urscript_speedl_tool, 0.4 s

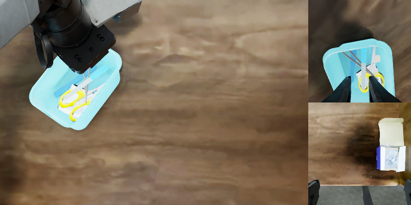R 261 391 121, 3 88 46, 100 -2 -3, 90. L -146 604 272, 0 100 6, 69 4 -72, 19. Camera 700, -8 95 31, 100 8 0

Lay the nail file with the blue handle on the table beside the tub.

speedl(in_tool([0.000, 0.000, 0.000, 0.00, 0.00, 0.00]), a=5) # right
rq_move(0) # right
speedl(in_tool([0.001, -0.005, 0.083, 0.02, -0.01, -0.01]), a=5) # left
rq_move(203) # left
